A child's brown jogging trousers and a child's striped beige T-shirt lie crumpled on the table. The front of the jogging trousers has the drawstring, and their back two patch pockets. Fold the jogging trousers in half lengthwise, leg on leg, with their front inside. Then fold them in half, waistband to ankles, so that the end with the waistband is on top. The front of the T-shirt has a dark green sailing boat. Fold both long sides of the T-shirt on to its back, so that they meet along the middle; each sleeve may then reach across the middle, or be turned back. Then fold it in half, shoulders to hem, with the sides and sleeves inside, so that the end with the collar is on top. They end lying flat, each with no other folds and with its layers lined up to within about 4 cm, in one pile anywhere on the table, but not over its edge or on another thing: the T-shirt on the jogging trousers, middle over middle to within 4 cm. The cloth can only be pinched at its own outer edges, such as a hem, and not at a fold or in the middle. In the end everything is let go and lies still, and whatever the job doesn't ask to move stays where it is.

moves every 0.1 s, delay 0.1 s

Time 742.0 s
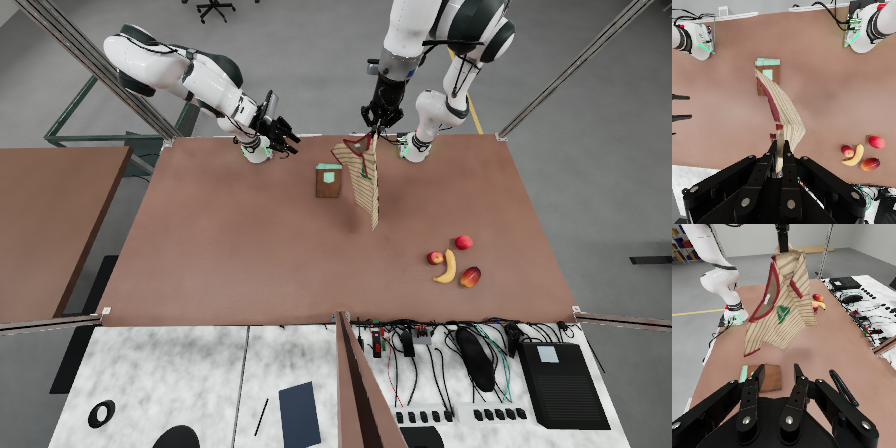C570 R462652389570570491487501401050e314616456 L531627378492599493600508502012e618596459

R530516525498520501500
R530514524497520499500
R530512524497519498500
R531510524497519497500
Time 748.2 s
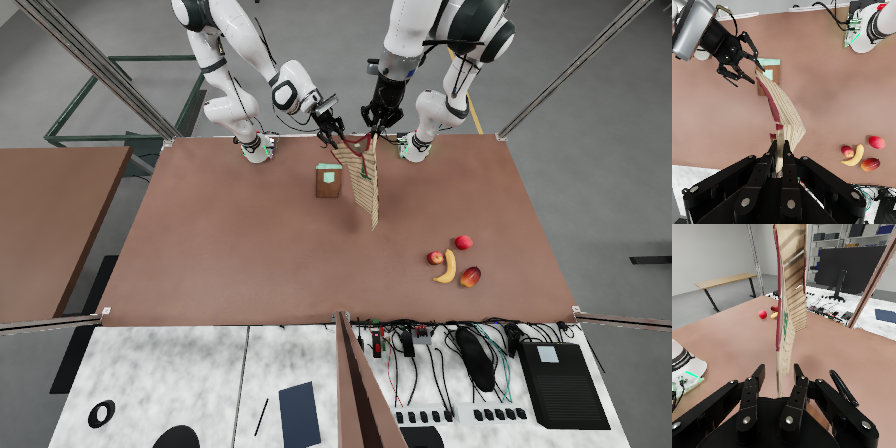C570 R505674412559557443429503430050e376600500 L531627378492599493600508502011e617596459

hold
hold
hold
hold
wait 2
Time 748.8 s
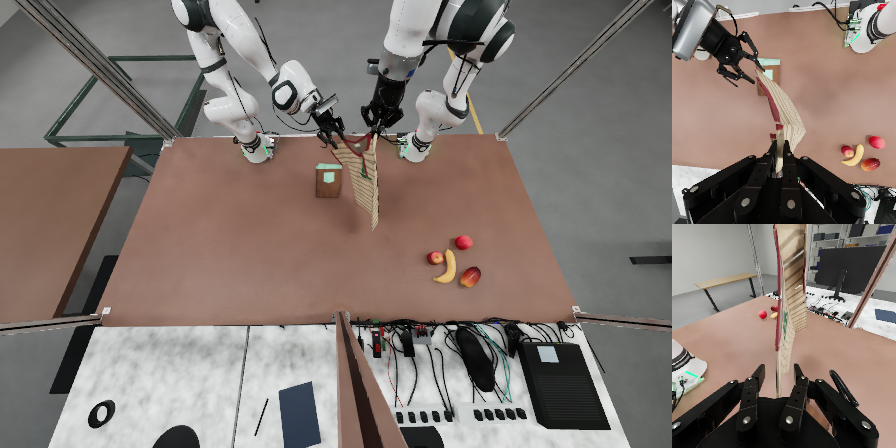C570 R505674412559557443429503430050e376600500 L531627378492599493600508502011e617596459

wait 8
R500499500500500500460
R500499500500500500460
R500499500500500500460
R500500500500500500471
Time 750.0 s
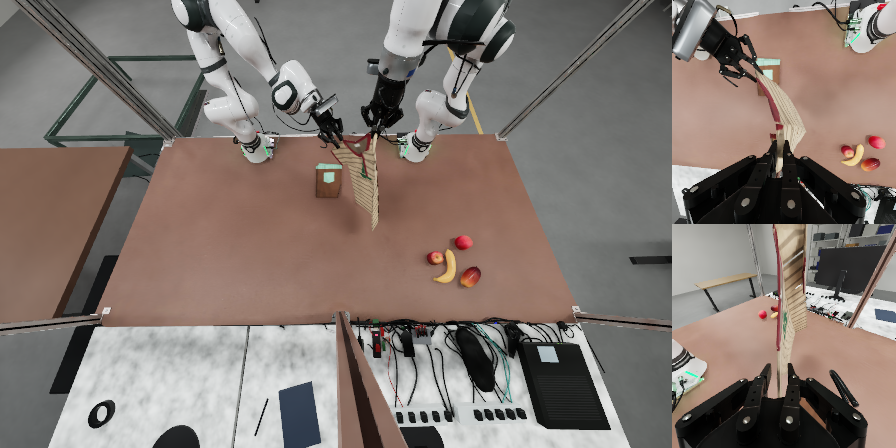C570 R505674412559557443429503430021e376600500 L531627378492599493600508502011e617596459

R500500500500500500487
R500500500500500500488
R500500500500500500488
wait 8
R499499501 L500500501500499500490
R498498502500499501490 L499500502501498500490
R496497503500499502490 L499500506501496501490
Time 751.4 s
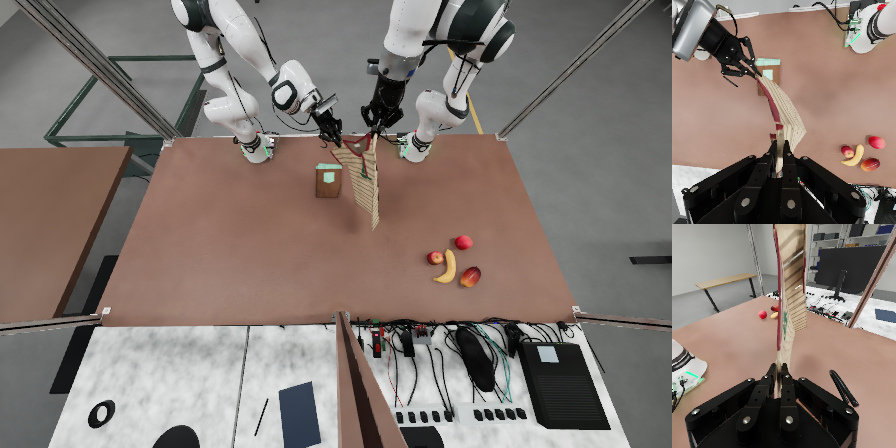C570 R505674412559557443429503430013e375599500 L531627378492599493600508502011e617596459

R494495505500498504490 L498500509501495501490
R492494507500496506490 L497500513501492501490
R491492509501495507490 L498500517501491502490
R489492511502493508490 L498500522501488502490
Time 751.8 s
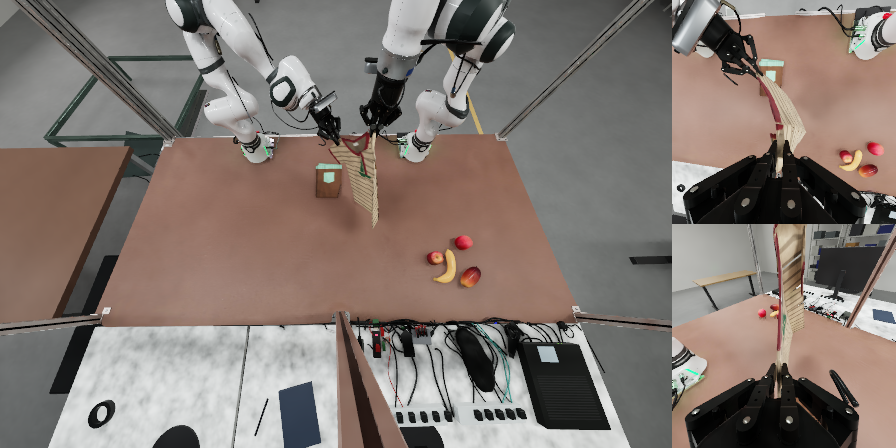C570 R502672413557559443429501430013e370599498 L529627380492599494599509509011e617596459

R488492513503493509490 L499500527501486502490
R486492515503491511490 L500501533501484502490
R485490517503491512490 L501503537501482502490
R482485519503489512490 L502505541502480503490
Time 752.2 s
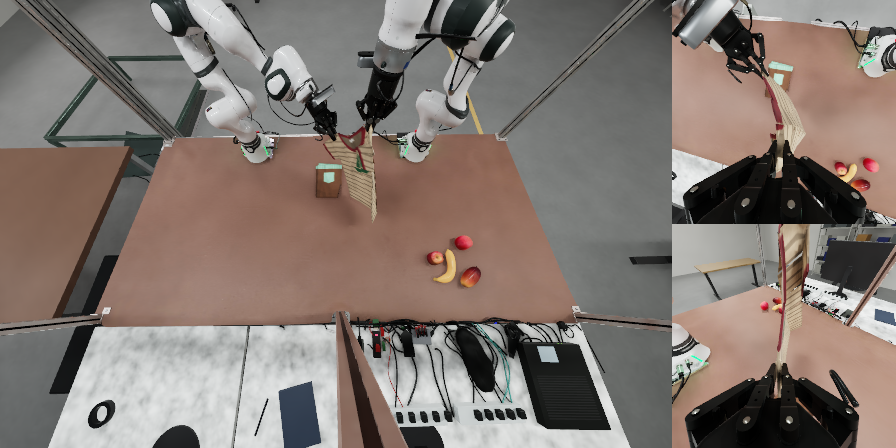C570 R498669416555565448433497426013e359597493 L526625386490599495597511523011e618595461

R479479520503489513490 L501506544502478503490
R477476522503488513490 L500508545502476503490
R475474523503487514490 L499510546502474504490
R475475524504486514490 L497512546502473504490
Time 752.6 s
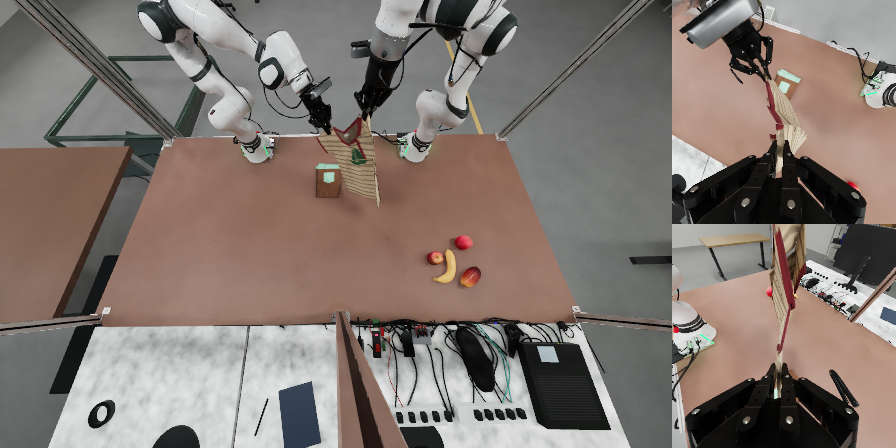C570 R491664422550574456442492419013e348598488 L524625398488599498588512546011e621594467

R475477524504485514490 L498514546502473504490
R476479524505484513490 L498515546502473504490
R477480524505484512490 L498517545501473504490
R477482524505483512490 L498519544501473504490
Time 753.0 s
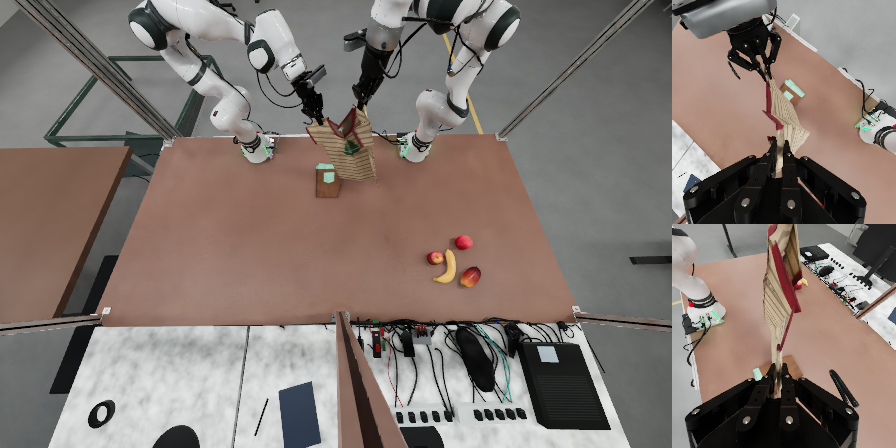C570 R482658429544583466454488412013e338601484 L521626412485599500572511569011e625594474

R477483524505483512490 L498520544502473504490
R478484524506483511490 L499522543502473504490
R478485525507483511490 L499523542502473504490
R479486524507483510490 L499525539502473504490
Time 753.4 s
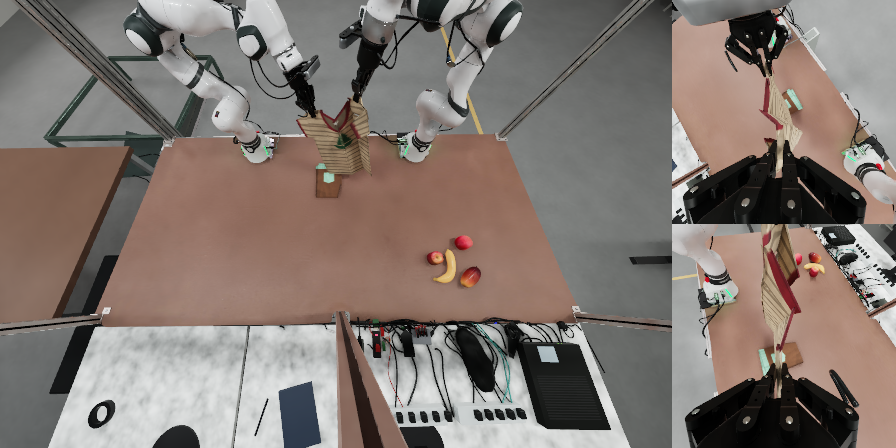C570 R474654436537590477469488406013e333602481 L517629426482598501550508586011e629594481

R480487523507484509490 L500526538502474504490
R483489521506485507490 L501525533502476503490
R484490520506486506490 L502524529501478503490
R490492514504489504490 L504520517499484502490
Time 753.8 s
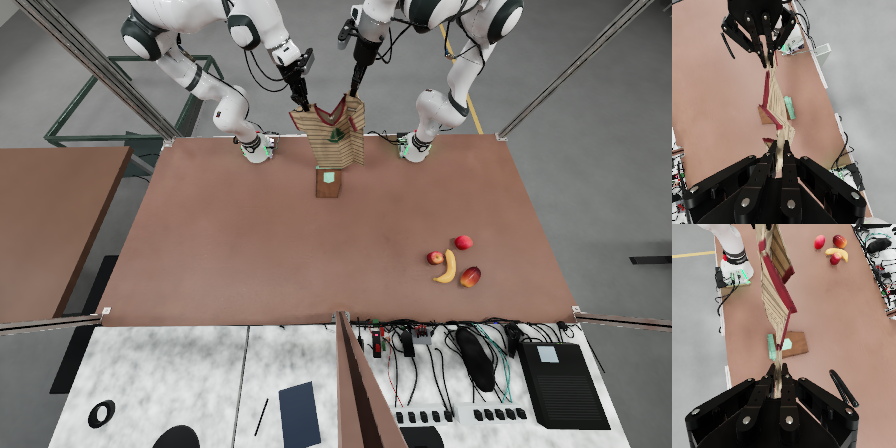C570 R467652442531594487483492402013e330603478 L514634439480598503527503596011e633595488

R492492513504490503490 L503519514499486502490
R493492512504490503490 L503518512499487502490
R494492511504491503490 L503516509499489502490
R495491510503492502490 L504516508498489502490
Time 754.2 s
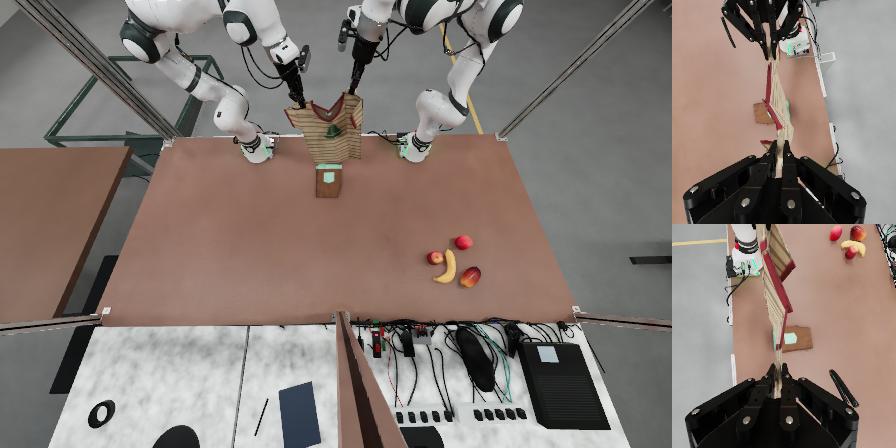C570 R463652445527596493491495401013e328604476 L513636446479598503514500599011e635596491

R496491509503493502490 L504515506498490502490
R497492509503493501490 L504515505497491502490
R499493507503494501490 L505513502497493502490
R499493507503495500490 L505513501497493502490
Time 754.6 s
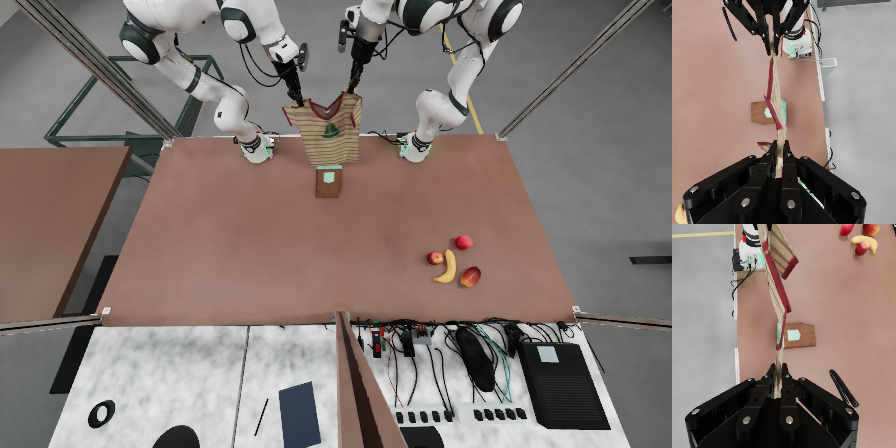C570 R461651447525597496496497400013e328604475 L512638449478597503507498600011e636596493

R498493507502495501490 L505513501497493502490
R498493507502495500490 L505513501497493501490
R499492506502495500490 L505513500497494501490
R500492506502495500490 L505513499496494501490
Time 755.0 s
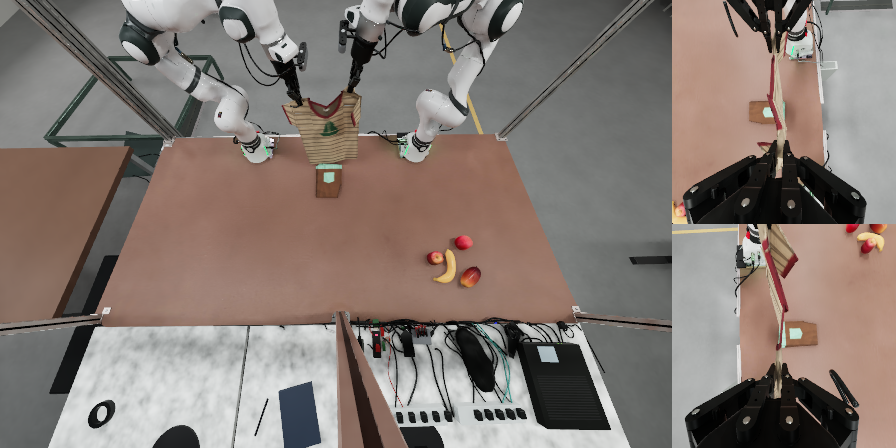C570 R459651448524597498498498400013e328604475 L512639452477597504502497600011e636596494

R501493505502496500490 L505512497496495502490
R502493504502496500490 L505511495496496502490
R503494503502497499490 L506511494496497501490
R503494503501497499490 L506510493496497501490
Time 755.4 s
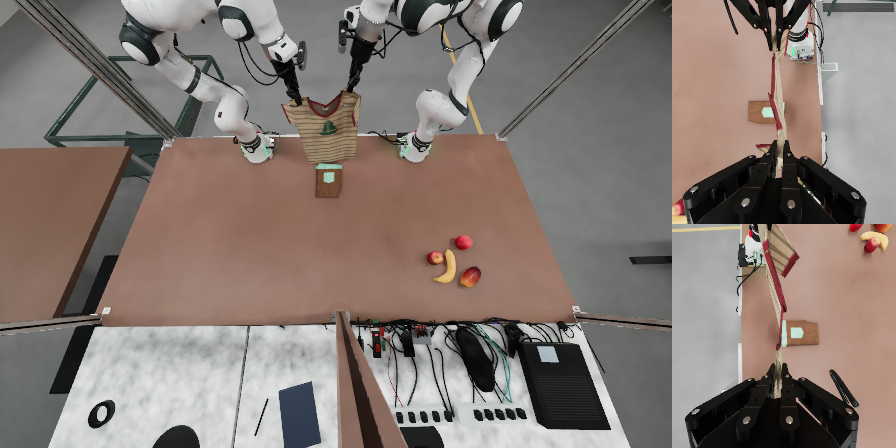C570 R459650449523597499500499400013e328604474 L512639453477597504500496600011e637597495

R503494503501497499490 L506510493496497501490
R503494502 L506510493496497501490
R502496501 L506510495496497501490
R501498500 L506508497497498500490
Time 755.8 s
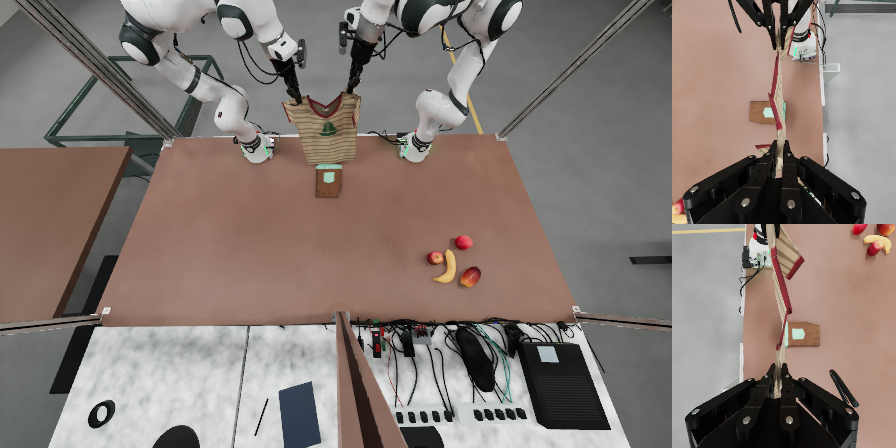C570 R459649449524597500502500400013e328604474 L512640452476597502499498600011e637597497

L505505498
L503502499
R501502499
R501501499 L498499500
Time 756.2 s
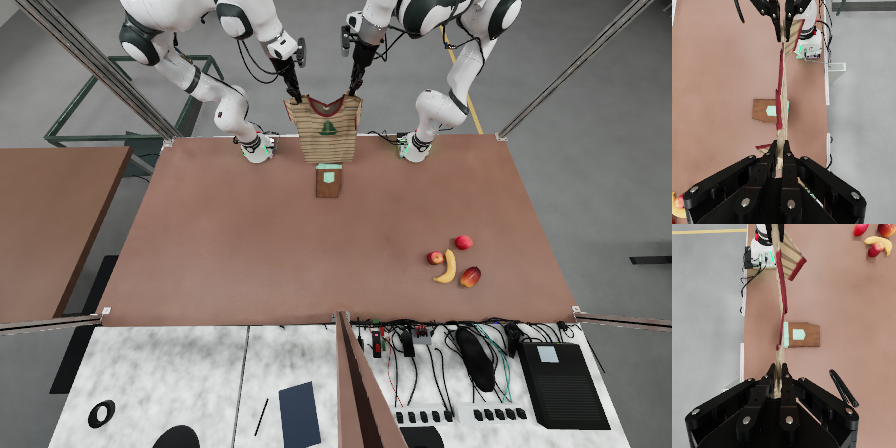C570 R459649450524597501502500400013e328604474 L514642451476597499496501600011e638598500

R501501499 L497499500
R501501499 L498499500
R501501499 L498499500
R501501499 L498499500
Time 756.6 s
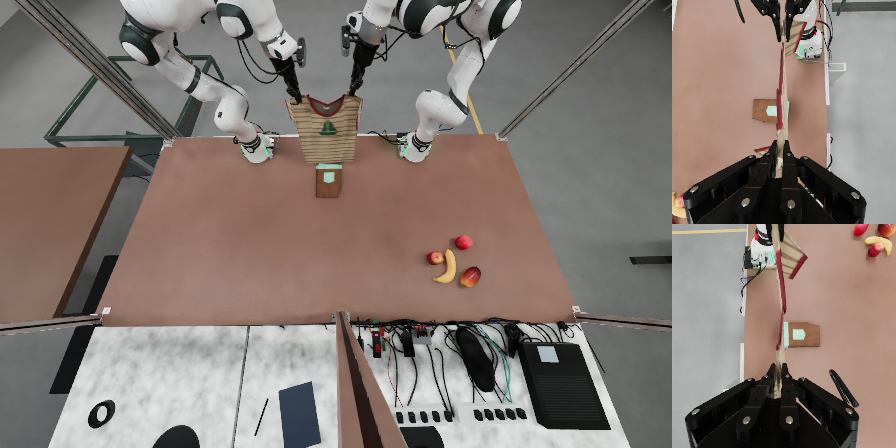C570 R459649450524597501502500400013e328604474 L514642451476597499497501600011e638598500

R501501499 L498499500
R501501499 L498499500
R501501499 L498499500
L498499500
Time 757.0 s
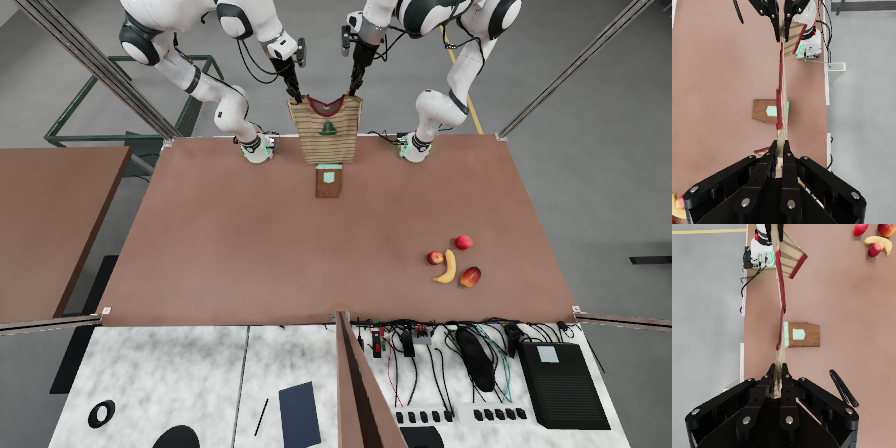C570 R459649449524597501502500400013e328604474 L514642451476597499497501600011e638598500

L498499500
L498499500
L498499500
L498498500
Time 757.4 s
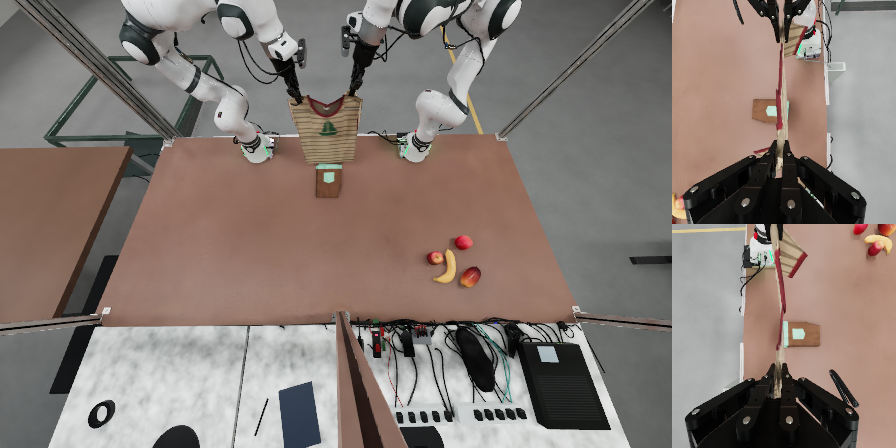C570 R459649449524597500502500400013e328604475 L514642451476597499497500600011e638598500

L499498500
hold
hold
hold
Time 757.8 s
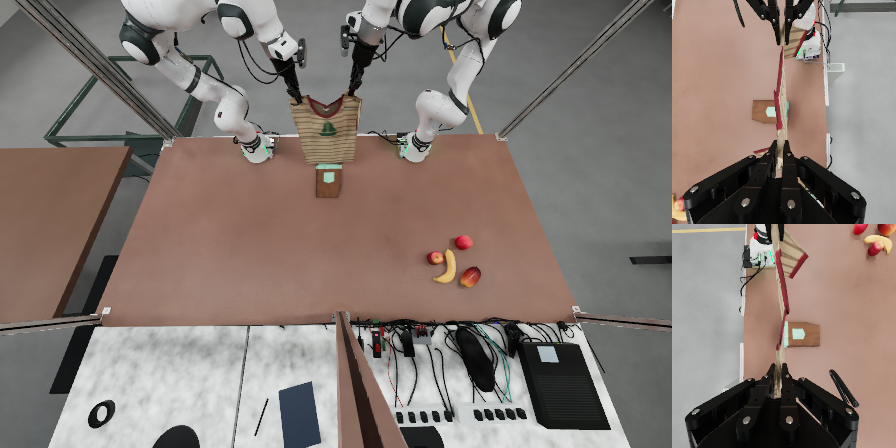C570 R459649449524597500502500400013e328604475 L513642451476597500497500600011e638598499

L502501502
L502501502
L502501502
L502501501
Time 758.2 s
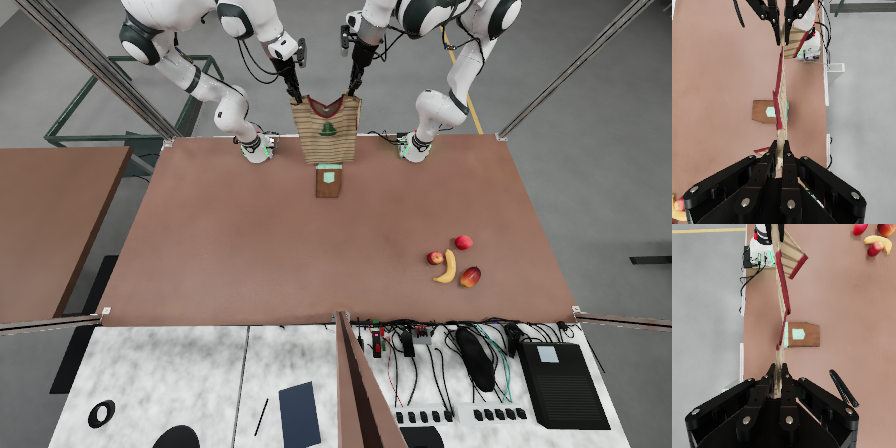C570 R459649449524597500502500400013e328604475 L513642451476597500497500600011e638598499

L501500501
hold
hold
hold
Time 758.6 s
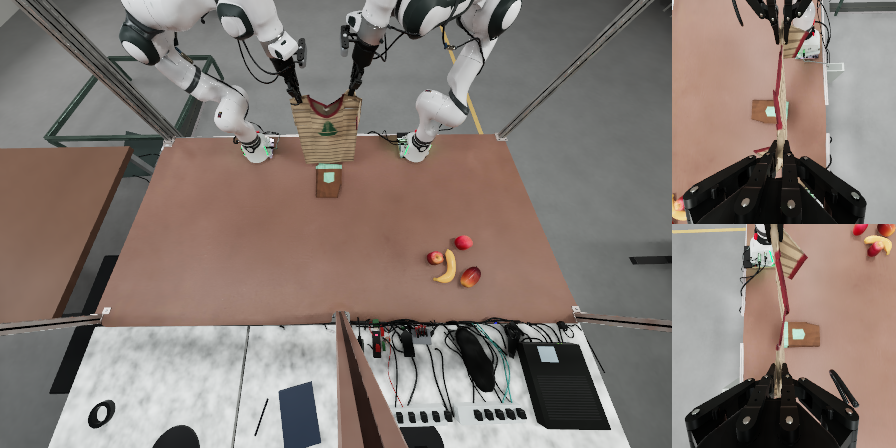C570 R459649449524597500502500400013e328604475 L513642451476597500498500600011e638598499

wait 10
R500509494 L501509494
R500517488 L502517488
R499527478 L502527478
R499535471 L501536469
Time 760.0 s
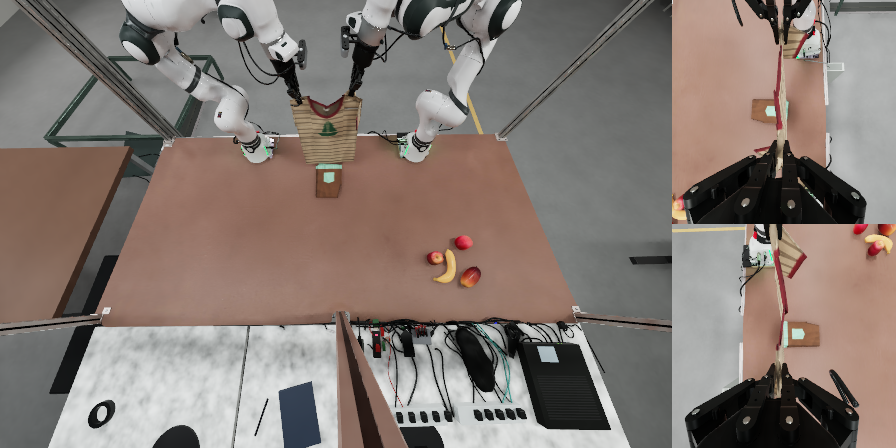C570 R459650448524597501502500400013e329604475 L514643450477597500497499600011e638598499

R498537465 L500539461
R498537462 L500539457
R497535460500500500490 L500537455499501501490
R497534459 L501535454
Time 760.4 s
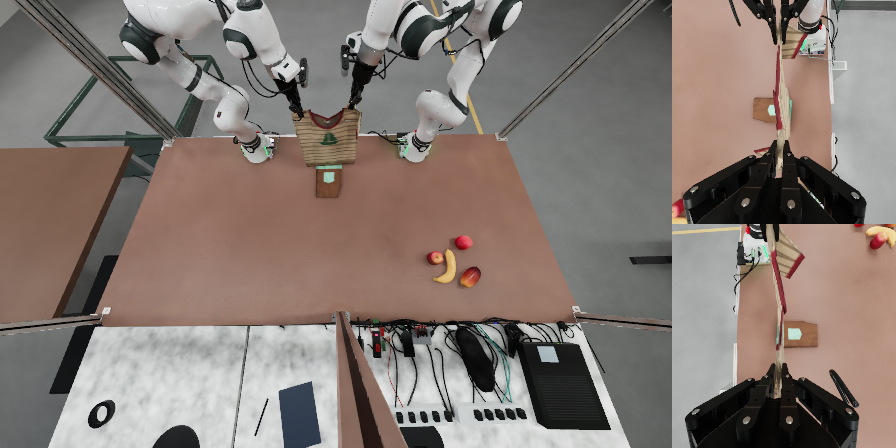C570 R460659438524597503502503400013e330603474 L514652441476597502497497600011e636597496

R497534459500499500490 L501534453500501501490
R498534460 L501534454
R498535461501499501490 L501534454501501500490
R498536463501499501490 L501535456502501500490
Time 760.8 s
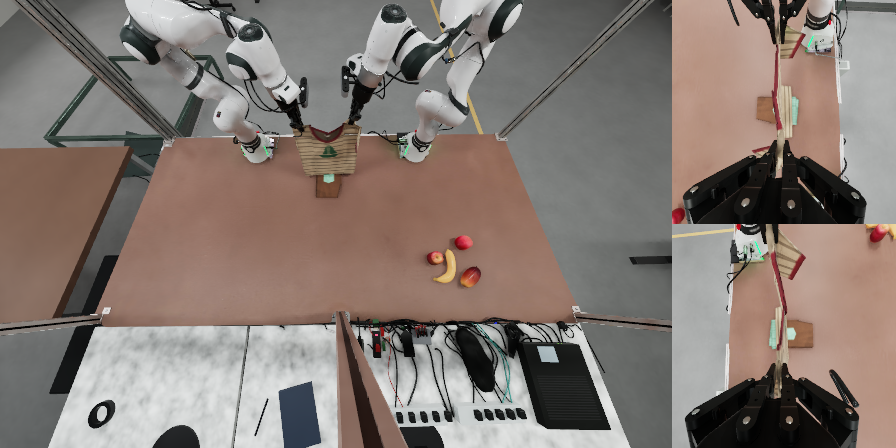C570 R460668426525597506502506400013e334601472 L514661429476597505498494600011e633595490

R498536464503499501490 L501535456503501500490
R499536465503498501490 L500535456503501500490
R500536467504498501490 L500535456503501500490
R502534469505498501490 L499534457504502501490
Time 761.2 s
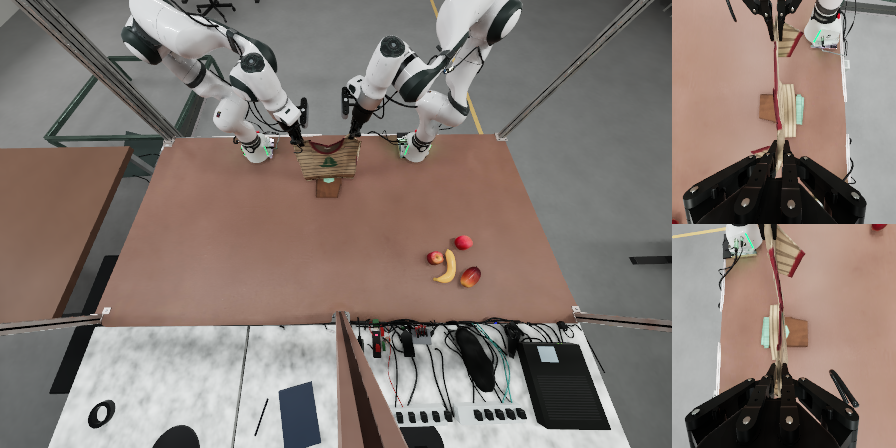C570 R459678414524597510503509400013e340599468 L515671418476597510498489599011e628594482

R504533470506498500490 L499533457504502501490
R506532470507498500490 L497531457504502501490
R507532471508498500490 L496531459505501501490
R508533473508498501490 L495531460506501502490
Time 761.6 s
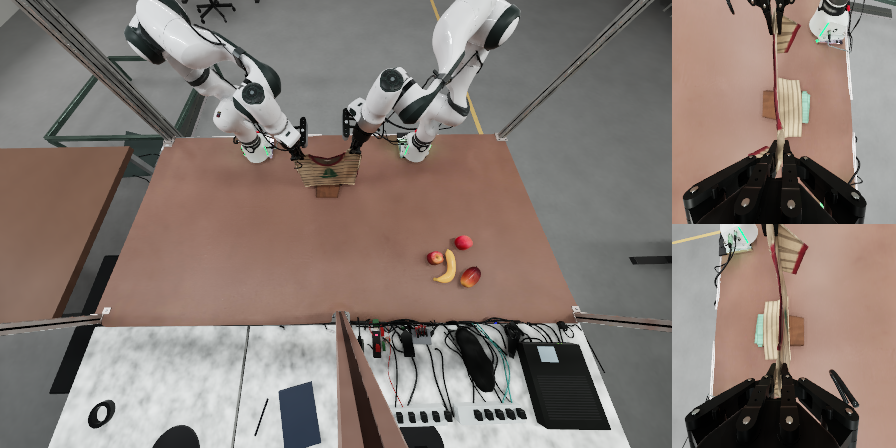C570 R458688404524596516503516401013e348597463 L516681407477596516499483599011e623594472

R509535473508498501490 L495532460507502502490
R509536474508498501490 L494533460508502502490
R508537474509498502490 L493533461509502502490
R507537474509497502490 L493533463510502502490
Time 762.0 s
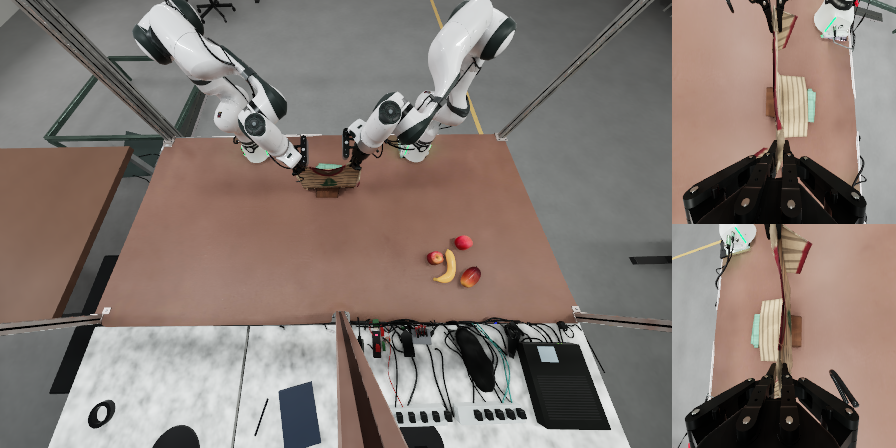C570 R458697395525593525504525403013e361595458 L517692397477594524500476597011e617596460

R506537474509497503490 L494533464510502502490
R505537473509497503490 L494532465511502503490
R505537473509497504490 L495531465511502503490
R503537473509497504490 L494530465511501503490
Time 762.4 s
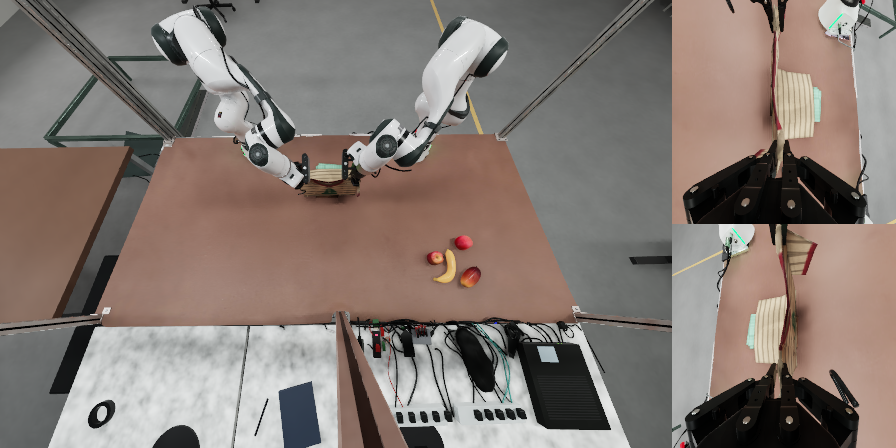C570 R460708386526590534506534406013e380597452 L517703386478592533501467594011e612601446

R502538472509497504490 L494529465511501503490
R500538471510497503490 L493529465511501503490
R501538471510497503490 L493530465510502503490
R501537472509497503490 L493531465509502504490
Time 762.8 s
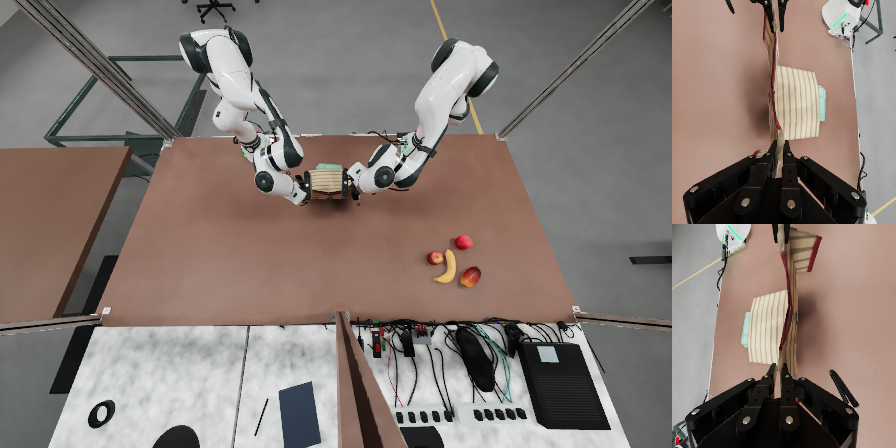C570 R460719377524587543507543410013e399605445 L517714377478588542501457590011e607609432

R502537473509498503490 L494532465508502504490
R503536474509498502490 L495532465508502503490
R503534475509498502490 L496532464508502503490
R503534474508498502490 L496532463508502503490
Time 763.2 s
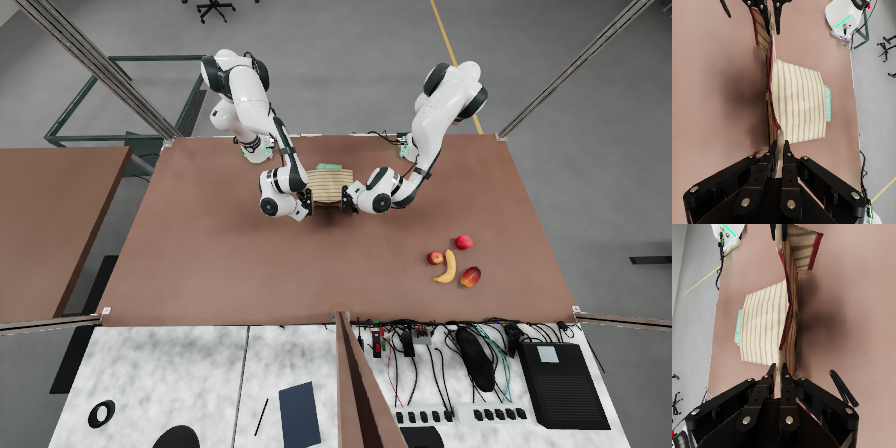C570 R460731369523583550508550414013e411617434 L517725369477584550503449586011e603620420

R503533474508498502490 L497533462507502502490
R503532475508498502490 L498533462507502502490
R503522482506498502490 L498524470504501502490
R502519483505498502490 L498521471503501502490
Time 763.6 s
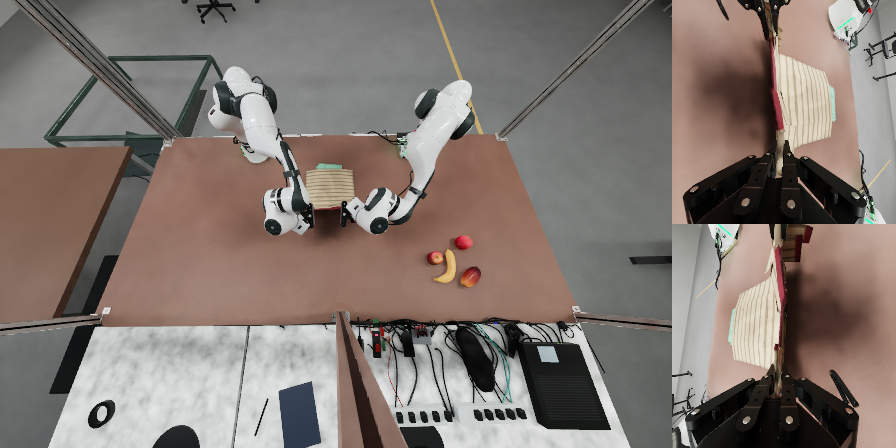C570 R460741361523579557508557418013e415630423 L516735361477579557503442581012e600634410

R502516486505498502490 L499517474503502502490
R502514488505498502490 L500514476503502502490
R502513489504498502490 L500512476502501502490
R501511491504499502490 L500512478
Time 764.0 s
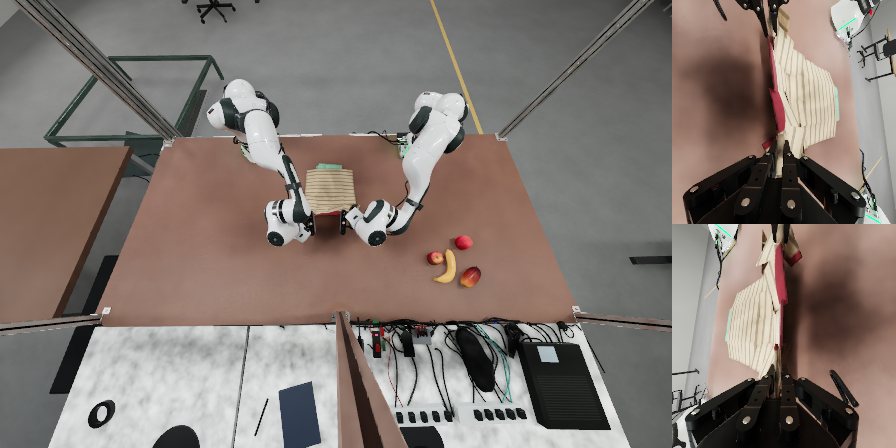C570 R460747356523576560510560421013e415639415 L516741356477576561505438579012e597646404

R501509493503499503490 L501509481501501502490
R500508496503499503490 L501507483
R500507497503500503490 L501505484
R501504497502500503490 L500505484500500501490
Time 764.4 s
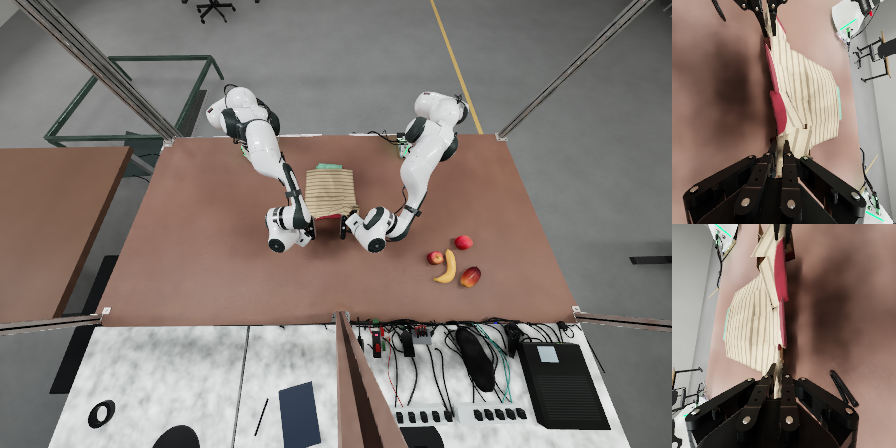C570 R460751353522575563511562422013e414645411 L516745353477574563505436577011e596655402

R502502496502500503490 L500505485
R503500497502500503490 L499504486
R503498499502500503490 L499502488
R503496500502501503490 L499500490
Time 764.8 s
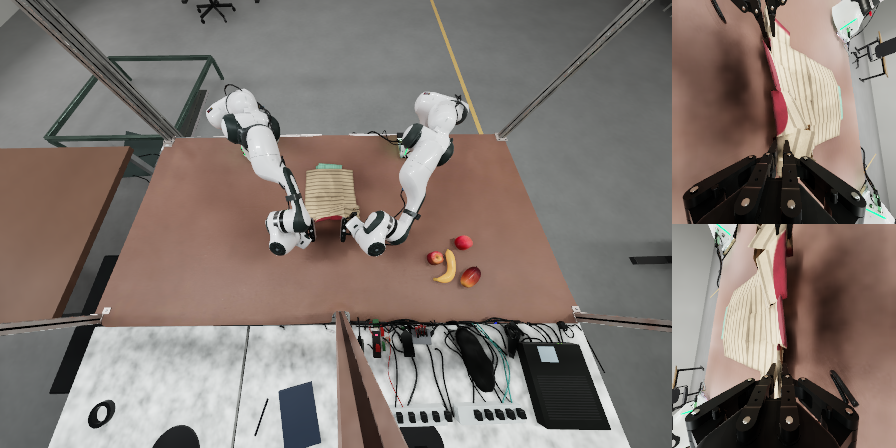C570 R460753352522574564512563423013e414649409 L516747351477573564506436576011e595661401

R503495501501501504490 L500498492
R503494502501501504490 L501497492
R503494502501502504490 L501497493e501507498
R502495502501501503490 L501497494
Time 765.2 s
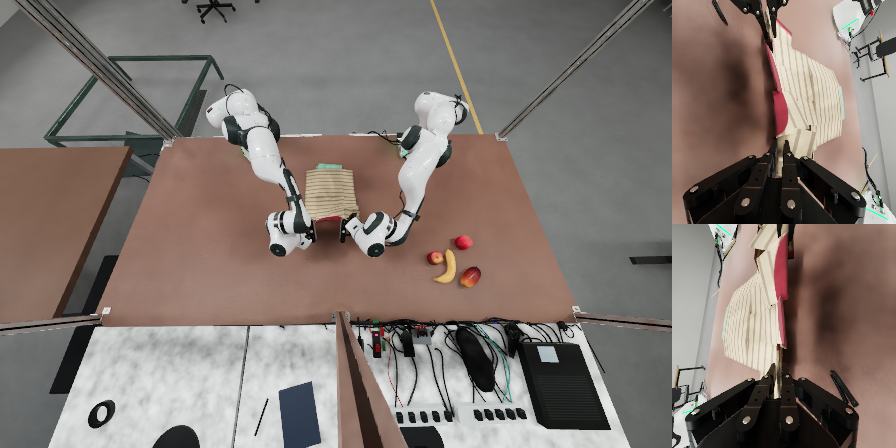C570 R460753351522574564512563423013e414650408 L516747349477574563506436577011e595663401

R500498502 L500498497
R499499502
R498501502 Le501505498
R498501501 Le501505499
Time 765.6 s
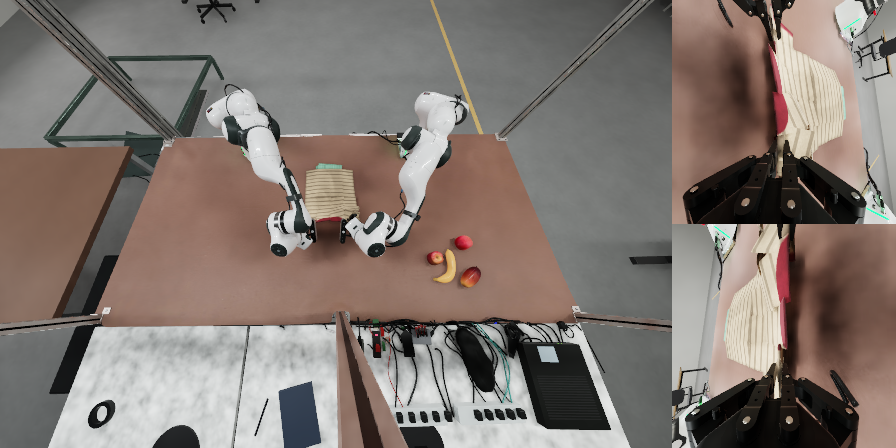C570 R461752351522573565510564424013e414650408 L516747348477575563506437577011e595664400

R498501501 Le500505499
R498501501 Le499504500
R498501501 Le498504500
R497501501 Le498504500
